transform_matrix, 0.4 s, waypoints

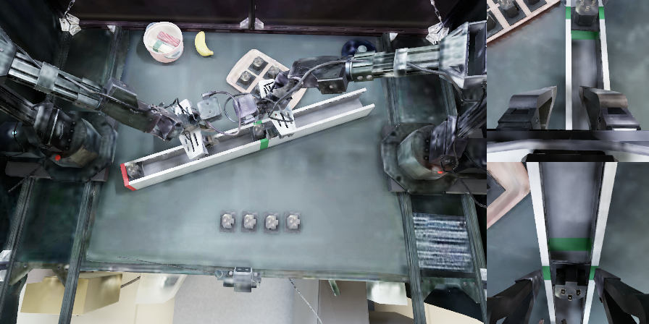R 57 -41 79, -11 28 -96, -93 -36 0, 52. L 33 94 61, 20 -53 -82, -94 -35 0, 29. Camera -270 -1 813, 30 2 -96, 4 -100 -1
right matrix: 0.340 -0.935 -0.106 0.057 -0.893 -0.356 0.276 -0.041 -0.296 0.001 -0.955 0.079; gripper: 0.052
left matrix: 0.289 -0.936 0.199 0.033 -0.771 -0.351 -0.532 0.094 0.567 0.001 -0.823 0.061; gripper: 0.029

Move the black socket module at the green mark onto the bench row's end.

right matrix: 0.335 -0.937 -0.101 0.057 -0.892 -0.350 0.285 -0.041 -0.302 -0.006 -0.953 0.079; gripper: 0.053
left matrix: 0.295 -0.933 0.205 0.033 -0.769 -0.360 -0.529 0.095 0.567 -0.001 -0.824 0.059; gripper: 0.025
